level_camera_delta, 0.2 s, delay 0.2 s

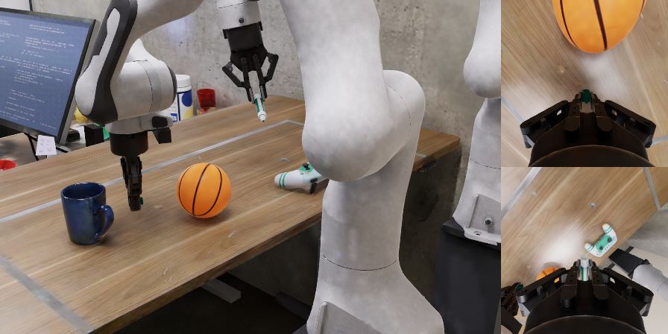R 14 355 1351, 21 97 -8, 98 -21 6, 16. L -242 528 1156, 1 100 -1, 30 -1 -95, 16. Camera 579, 0 37 93, 100 0 0

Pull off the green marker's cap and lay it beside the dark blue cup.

R494488497507417517484 L492531511501500501484
